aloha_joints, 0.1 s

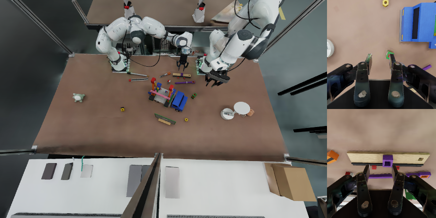R joints 88 59 9 -62 -42 108 -63, 71 218 63, 51 -7 -86, 9 100 -3, 48. L joints -64 -32 39 -134 22 119 -12, 452 368 365, 19 -8 -98, -42 -91 0, 32. Camera 877 25 1053, -31 0 -95, -2 100 0
[-1.109, -0.558, 0.678, -2.336, 0.381, 2.070, -0.214, 0.38, 1.544, 1.024, 0.160, -1.088, -0.728, 1.886, -1.092, 0.56]

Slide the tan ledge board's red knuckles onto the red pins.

[-1.109, -0.558, 0.678, -2.336, 0.381, 2.070, -0.214, 0.38, 1.543, 1.078, 0.156, -1.025, -0.749, 1.903, -1.087, 0.56]
